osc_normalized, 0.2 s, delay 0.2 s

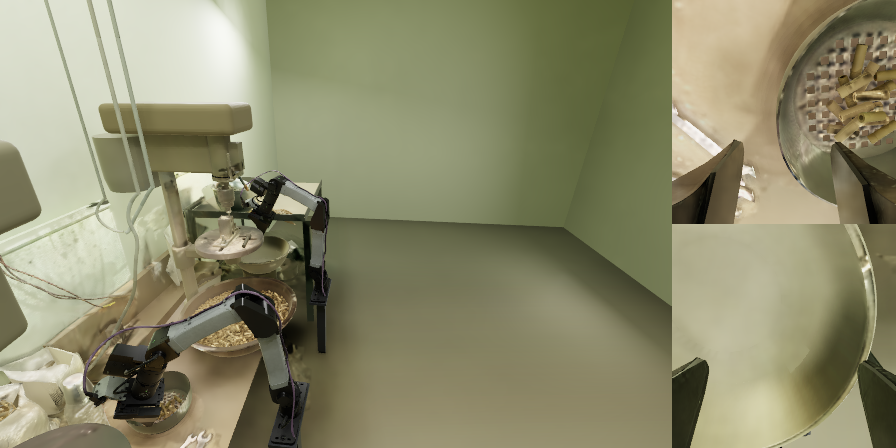R 277 -362 313, 48 1 -88, 3 -100 0, 87. L 361 438 116, 45 11 -88, 45 -89 12, 52. Camera -208 964 926, 10 -91 -39, -99 -10 0

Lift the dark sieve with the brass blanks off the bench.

[0.000, 0.000, 0.000, 0.000, 0.000, 0.000, -1.00, 0.004, -0.007, -0.144, -0.001, 0.004, 0.000, -0.20]
